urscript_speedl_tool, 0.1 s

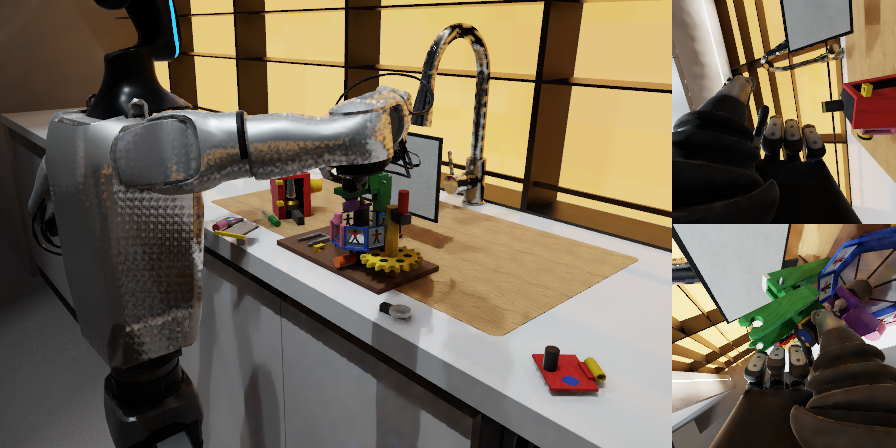R 25 235 885, 26 82 52, 82 10 -57, 29, tips -6 -74 142, -5 -118 143, 3 -82 91, 19 -84 92, 32 -91 85. L -166 173 1050, 92 -35 -17, 10 -21 97, 32, tips -4 79 139, -3 126 141, 6 89 85, 19 95 84, 32 100 78. Camera 378, 0 33 94, 100 0 0

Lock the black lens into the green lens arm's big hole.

speedl(in_tool([-0.004, 0.001, -0.006, -0.33, 0.07, 0.52]), a=5) # right
rq_move(153) # right
set_thumb([0.000, 0.000, 0.000]) # right
set_index([0.000, 0.000, 0.000]) # right
set_middle([0.000, 0.000, 0.000]) # right
set_ring([0.000, 0.000, 0.000]) # right
set_little([0.000, 0.000, 0.000]) # right
speedl(in_tool([0.000, 0.000, 0.000, 0.00, 0.00, 0.00]), a=5) # left
rq_move(144) # left
set_thumb([0.000, 0.000, 0.000]) # left
set_index([0.000, 0.000, 0.000]) # left
set_middle([0.000, 0.000, 0.000]) # left
set_ring([0.000, 0.000, 0.000]) # left
set_little([0.000, 0.000, 0.000]) # left
